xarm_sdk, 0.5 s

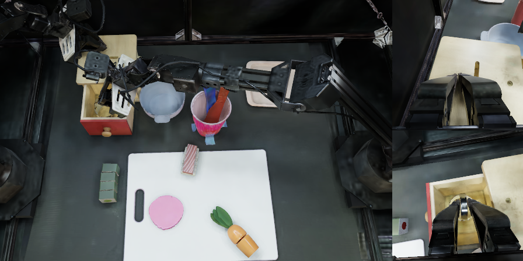R 180 219 100, 7 72 -69, 99 -10 0, 12. L 326 225 122, 14 -70 -70, -98 -18 -1, 0. Camera -279 8 909, 41 -2 -91, -3 -100 1
right.set_servo_cartesian([180.0, 219.3, 99.6, -179.7, -46.2, 84.0])
right.set_gripper_position(162)
left.set_servo_cartesian([325.8, 225.2, 122.1, -178.8, -45.7, -80.3])
left.set_gripper_position(0)

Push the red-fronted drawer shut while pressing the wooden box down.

right.set_servo_cartesian([176.9, 217.9, 85.9, -179.7, -45.2, 84.6])
right.set_gripper_position(0)
left.set_servo_cartesian([320.9, 231.4, 114.3, -179.5, -44.6, -79.8])
